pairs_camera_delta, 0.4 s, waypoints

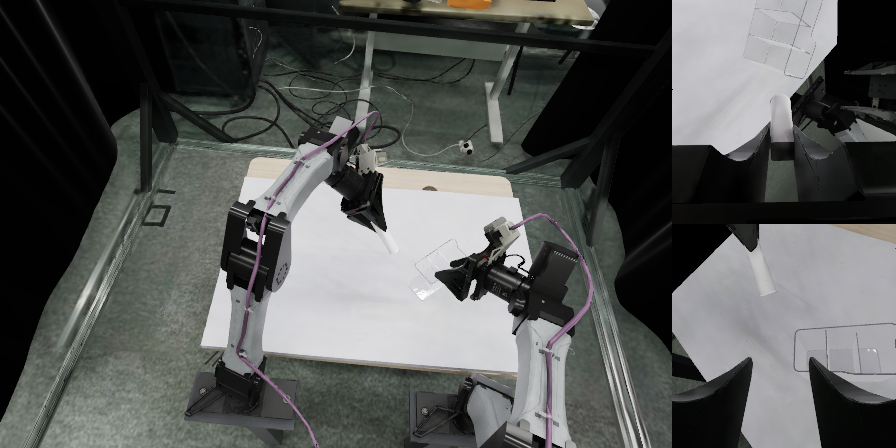R 229 91 820, -67 -41 62, 74 -33 59, 51. L 94 2 876, 72 51 48, 62 -16 -77, 19. Camera 911, 2 -56 -83

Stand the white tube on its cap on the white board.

R: position x=+21 y=-14 z=-19 rotation rx=-0.4 ry=+6.7 rz=-0.2 grip=+1 | L: position x=-13 y=+16 z=+43 rotation rx=+14.4 ry=-14.5 rz=+9.8 grip=-16
